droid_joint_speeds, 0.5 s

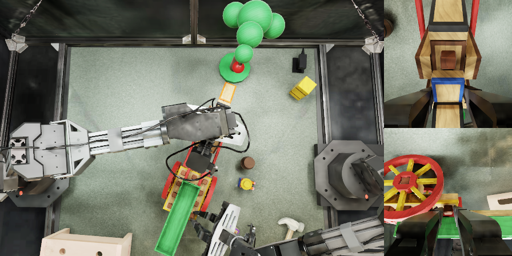R joints 29 13 24 -57 40 -85, -117 -10 104, 25 61 -75, -92 39 1, 13. L joints 9 36 -36 8 87 122, 132 -60 154, 12 -4 -99, 36 93 0, 31. Camera 14 -3 861, 15 1 -99, 1 -100 0

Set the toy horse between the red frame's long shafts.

[0.00, 0.00, 0.00, 0.00, 0.00, 0.00, 1.00, 0.03, 0.05, -0.08, -0.09, 0.07, 0.04, 1.00]
